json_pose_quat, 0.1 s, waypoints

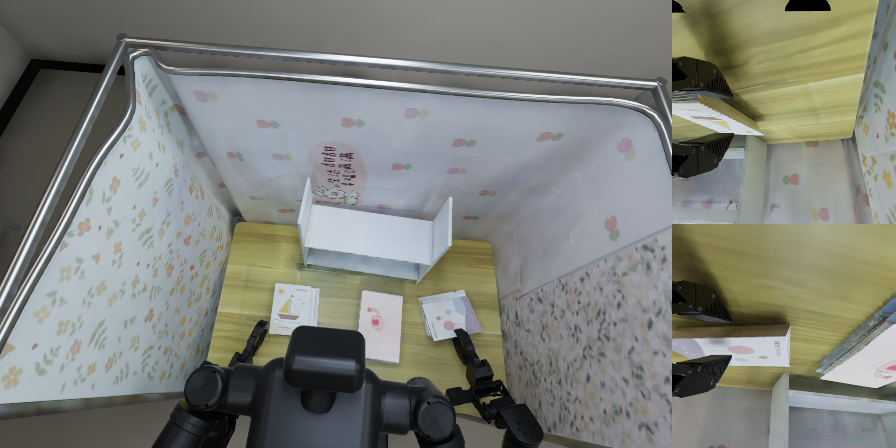R 210 -442 40, 81 21 -55, 53 14 83, 42. L 179 215 57, 88 -25 -41, 39 -11 91, 46. Camera 33 -16 1280, 41 2 -91, 9 -100 2
{"right": {"position": [0.210, -0.442, 0.040], "rotation": [0.288, 0.538, 0.698, 0.375], "gripper": 0.042}, "left": {"position": [0.179, 0.215, 0.057], "rotation": [0.435, 0.669, 0.504, 0.328], "gripper": 0.046}}

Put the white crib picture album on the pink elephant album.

{"right": {"position": [0.217, -0.440, 0.035], "rotation": [0.286, 0.533, 0.703, 0.373], "gripper": 0.040}, "left": {"rotation": [0.435, 0.669, 0.505, 0.329], "gripper": 0.045}}
